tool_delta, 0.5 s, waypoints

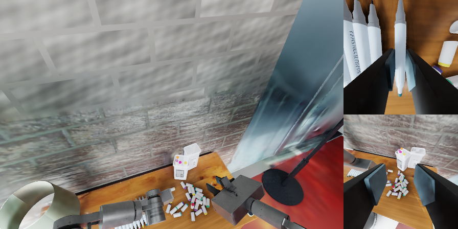R 161 608 291, -48 57 67, 82 0 58, 41. L -76 857 304, -4 98 21, 92 -5 38, 14. Base. Camera 879, 0 66 75, 100 0 0

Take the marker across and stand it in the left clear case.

R477372502520540491499 L477504357499449461495 B500500500
